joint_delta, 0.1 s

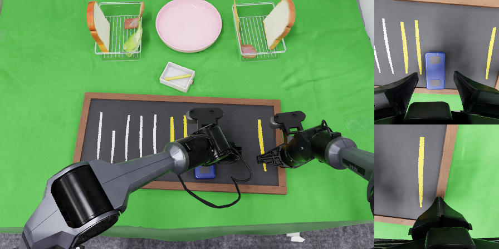R joints 14 98 -38 -6 26 11, 267 -250 28, 14 2 -99, 13 -99 0, 0. L joints -56 123 -88 13 53 -67, 271 -46 59, 21 0 -98, 2 -100 0, 80. Camera 13 6 871, 39 -1 -92, -1 -100 1

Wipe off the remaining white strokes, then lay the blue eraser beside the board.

R500507503490495510500 L505523522506454491501
